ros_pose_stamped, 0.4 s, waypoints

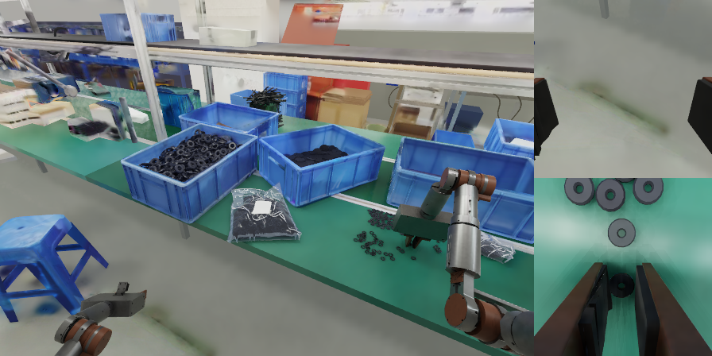R 741 -469 15, 18 -6 -98, -31 -95 0, 13. L 665 461 -161, 74 1 -67, 2 -100 0, 72. Base. Camera 144 2 633, 85 0 -53, 0 -100 0
right_pose: {position: {x: 0.7411, y: -0.4689, z: 0.0153}, orientation: {x: 0.983, y: -0.158, z: 0.095, w: 0.014}}
right_gripper: {position: 0.0135}
left_pose: {position: {x: 0.6654, y: 0.4615, z: -0.1607}, orientation: {x: -0.914, y: -0.008, z: -0.406, w: 0.003}}
left_gripper: {position: 0.0720}
base: {forward: 0.0000, left: 0.0000, turn_left: 0.000}

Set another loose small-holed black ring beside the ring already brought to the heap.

right_pose: {position: {x: 0.7423, y: -0.4669, z: 0.0260}, orientation: {x: 0.982, y: -0.163, z: 0.097, w: 0.014}}
right_gripper: {position: 0.0063}
left_pose: {position: {x: 0.6662, y: 0.4614, z: -0.1599}, orientation: {x: -0.914, y: -0.008, z: -0.405, w: 0.003}}
base: {forward: -0.0004, left: 0.0000, turn_left: -0.001}
